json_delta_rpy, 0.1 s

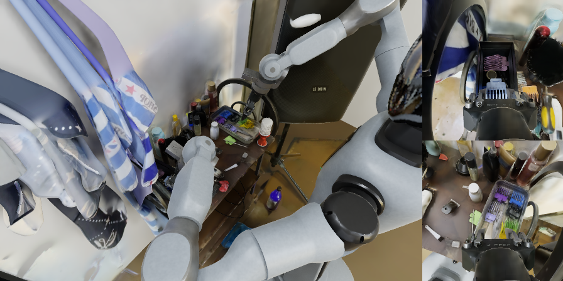R 517 -155 133, 27 8 -96, 42 -91 5, 46. L 515 292 89, 45 12 -88, 26 -97 0, 48. Camera 61 533 917, 45 -46 -77, -72 -69 0

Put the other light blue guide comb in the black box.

{"left": {"position": {"x": 2.3, "y": 0.6, "z": -4.7}, "grip": 0.32}}
